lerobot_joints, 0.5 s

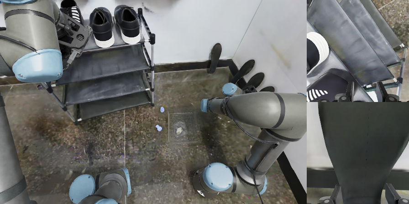R joints -99 -109 -127 -23 40 72, 432 -718 107, 0 -79 -61, -100 -2 3, 66. L joints -83 -68 -71 -96 95 125, 382 239 660, 54 15 -83, -77 48 -41, 35. Camera -111 -9 1007, 57 -4 -82, -8 -100 -1
{"right_j1.pos": -99.2, "right_j2.pos": -108.7, "right_j3.pos": -126.6, "right_j4.pos": -22.6, "right_j5.pos": 40.4, "right_j6.pos": 72.2, "right_grip.pos": 76, "left_j1.pos": -83.2, "left_j2.pos": -68.2, "left_j3.pos": -70.8, "left_j4.pos": -96.0, "left_j5.pos": 95.3, "left_j6.pos": 124.7, "left_grip.pos": 40}

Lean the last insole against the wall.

{"right_j1.pos": -99.7, "right_j2.pos": -109.7, "right_j3.pos": -126.5, "right_j4.pos": -21.1, "right_j5.pos": 40.5, "right_j6.pos": 71.5, "right_grip.pos": 100, "left_j1.pos": -83.2, "left_j2.pos": -68.2, "left_j3.pos": -70.8, "left_j4.pos": -96.0, "left_j5.pos": 95.3, "left_j6.pos": 124.7, "left_grip.pos": 40}
